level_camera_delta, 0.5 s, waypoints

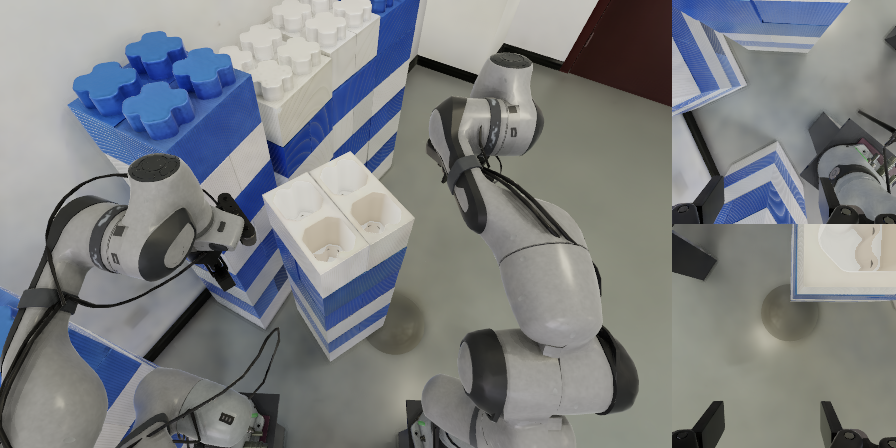R 294 713 573, -1 100 0, -56 0 83, 69. L -262 725 348, 0 100 0, 59 0 -81, 70. Camera 1752, -1 83 55, 100 1 0

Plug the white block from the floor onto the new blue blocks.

done
